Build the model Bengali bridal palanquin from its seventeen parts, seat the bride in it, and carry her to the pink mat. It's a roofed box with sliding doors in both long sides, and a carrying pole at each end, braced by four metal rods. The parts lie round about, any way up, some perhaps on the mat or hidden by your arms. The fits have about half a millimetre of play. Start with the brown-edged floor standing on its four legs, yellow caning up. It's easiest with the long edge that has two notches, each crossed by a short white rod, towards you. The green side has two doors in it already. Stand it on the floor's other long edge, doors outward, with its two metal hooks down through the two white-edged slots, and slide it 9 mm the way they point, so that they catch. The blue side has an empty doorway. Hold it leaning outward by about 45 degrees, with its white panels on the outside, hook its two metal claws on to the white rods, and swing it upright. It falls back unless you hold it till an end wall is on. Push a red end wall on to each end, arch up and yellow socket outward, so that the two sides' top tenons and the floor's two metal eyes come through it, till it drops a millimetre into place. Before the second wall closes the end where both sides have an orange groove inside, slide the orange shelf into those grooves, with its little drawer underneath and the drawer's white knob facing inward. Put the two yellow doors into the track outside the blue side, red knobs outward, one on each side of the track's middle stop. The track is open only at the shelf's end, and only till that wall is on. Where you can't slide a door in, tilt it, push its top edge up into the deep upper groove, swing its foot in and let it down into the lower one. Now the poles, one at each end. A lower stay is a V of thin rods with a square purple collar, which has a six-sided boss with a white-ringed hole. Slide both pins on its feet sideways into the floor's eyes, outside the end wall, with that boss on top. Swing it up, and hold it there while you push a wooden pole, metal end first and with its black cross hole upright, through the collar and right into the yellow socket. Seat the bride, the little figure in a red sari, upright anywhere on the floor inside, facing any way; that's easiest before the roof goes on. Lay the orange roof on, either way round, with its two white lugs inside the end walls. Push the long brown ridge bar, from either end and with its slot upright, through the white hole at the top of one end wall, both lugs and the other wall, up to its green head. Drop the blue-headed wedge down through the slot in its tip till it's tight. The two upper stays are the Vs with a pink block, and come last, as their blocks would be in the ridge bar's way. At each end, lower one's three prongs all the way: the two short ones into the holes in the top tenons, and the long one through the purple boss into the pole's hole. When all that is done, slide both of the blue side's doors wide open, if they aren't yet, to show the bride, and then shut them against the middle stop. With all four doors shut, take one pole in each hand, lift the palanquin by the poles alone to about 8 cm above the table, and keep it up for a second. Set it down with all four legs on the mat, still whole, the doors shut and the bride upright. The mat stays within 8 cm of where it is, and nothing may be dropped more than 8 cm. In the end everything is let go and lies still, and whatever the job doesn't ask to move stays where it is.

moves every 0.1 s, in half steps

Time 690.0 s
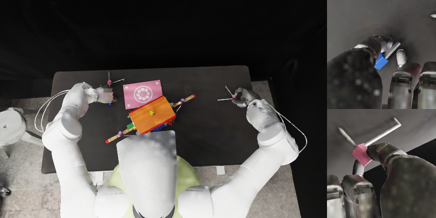C571 R605793371456586526446498416014e605695287 L426804372492591541598499521015e413704296

L502504500498500500494
L502502500498500500494
hold
hold
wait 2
L502502500
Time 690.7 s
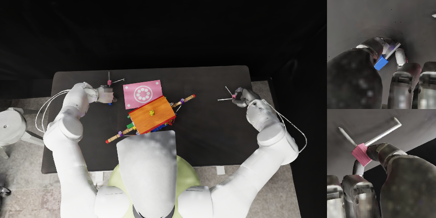C571 R605793372456586526446498416014e605696287 L427805373492591540598499521008e413705297

L500504500
R500502500498500500517 L500504500500500500493
R500502500498500500517 L500502500500500500493
R500502498500500500513
hold
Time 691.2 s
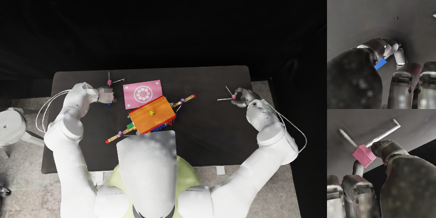C571 R605793371456586525446498416026e604696287 L427805373492591540598499521000e413705297

hold
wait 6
L500500500500500500514
L500500500500500500509
hold
hold
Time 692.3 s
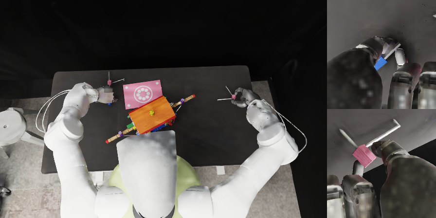C571 R605793371456586526446498416026e604696287 L427805373492591540598499521008e414706297

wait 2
L500502500492500499500
L500506500484500497500
L502506498490500498500
L502504498498500500492
L500500500500500500492
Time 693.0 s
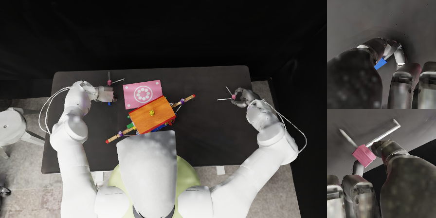C571 R605793371456586526446498416026e605695287 L427806372494594534598499521001e416710297

hold
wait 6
R507482495 L500484498
R516464491 L503468496
R522460488 L500460498
R521460487 L501462496
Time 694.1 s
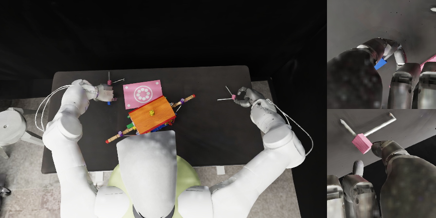C571 R608786369456586526447498416026e607691284 L428800371494594533598499521001e413703297

R512478492 L498478500
R504494499 L498492502
hold
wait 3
L510494500498496498500
L518486499497494495500
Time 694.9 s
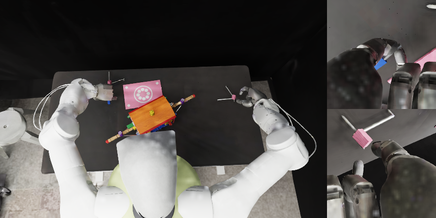C571 R610784369456586526446498416026e609689282 L429797371494594533597498523001e411699297

L522482502497494493500
L522482502497494493500
L522482500497494493500
L522480500497494493500
L520482500495494493500
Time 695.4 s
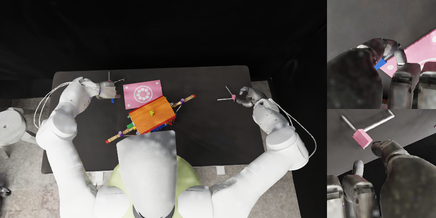C571 R610784369456586526446498416026e609689282 L435792371498596529595493529001e411696296

L520484500497494495500
L520484500497494495500
L520480502497494493500
L522482500497494493500e508482503
L522482500497494495500e509480506
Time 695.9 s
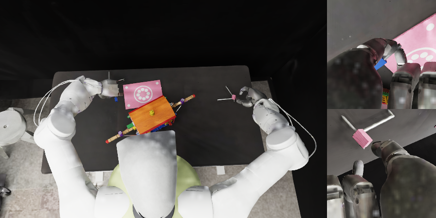C571 R610784369456586526446498416026e608689282 L440788371501597526593489535001e411692296

L524480502497494495500
L522482500495492493500
L522482500495494493500
L520484500497494495500
L520484500497494493500
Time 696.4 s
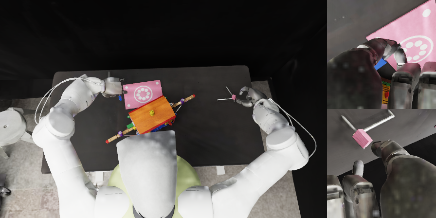C571 R610784369456586526446498416026e608689282 L446783371505597523590486541001e411689297

L520482502497494493500
L522482500497494495500e509482504
L524482500497494493500e511480504
L524482500497494493500
L522482500497494493500
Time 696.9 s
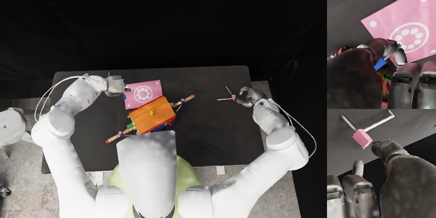C571 R610784369456586526446498416026e608689282 L452779371510598520587482546001e412686297

L522482502497494493500
L518484501497494495500
L520486500497494495500
L524486500495492493500
L524484500495492493500
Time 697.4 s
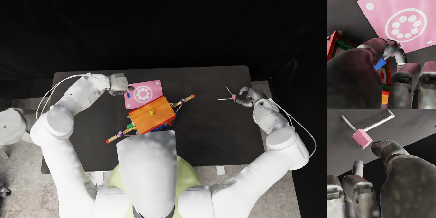C571 R610784369456586526446498416026e608689282 L458775371514598517583479553001e412684297

L524484500497494493500
L524486500497494493500
L524486500495492493500
L524484500495492493500
L516490501499496496500
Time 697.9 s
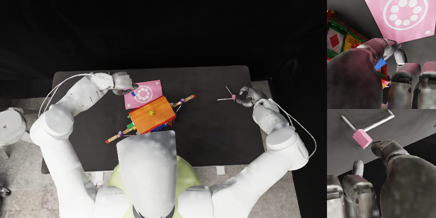C571 R610784369456586526446498416026e609689282 L464771371518597514578477558001e412683296

R490494498502498500500 L516492501499496496500
R480486498504496503500 L522490500497494493500
R478482498503494505500 L524488500495492493500
R478482498503494505500e511498486 L524488500495492493500
R478484498503494505500e511500484 L524488500497494493500
